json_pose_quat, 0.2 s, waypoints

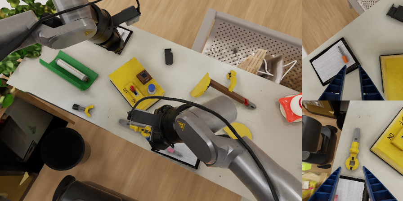R 335 -115 50, -9 42 -91, 99 17 -2, 47. L 579 97 76, 39 -9 -91, -59 -79 -17, 26. Camera 228 -157 758, 27 10 -96, 35 -94 0
{"right": {"position": [0.335, -0.115, 0.050], "rotation": [0.172, -0.631, -0.745, -0.134], "gripper": 0.047}, "left": {"position": [0.579, 0.097, 0.076], "rotation": [0.021, -0.923, 0.325, -0.206], "gripper": 0.026}}

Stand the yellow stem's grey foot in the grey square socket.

{"right": {"position": [0.335, -0.115, 0.049], "gripper": 0.048}, "left": {"position": [0.589, 0.111, 0.063], "rotation": [0.001, -0.964, 0.165, -0.210]}}
